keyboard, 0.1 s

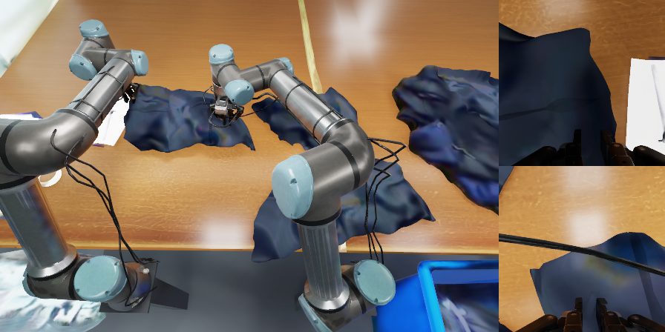R -75 805 690, 0 100 0, -99 0 14, 18. L -490 798 800, 0 100 1, -99 0 13, 24. Camera 1004, 1 86 51, 100 -1 0

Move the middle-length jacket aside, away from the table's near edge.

R> d1 f1 w5 x18 L> d1 f1 w4 x24
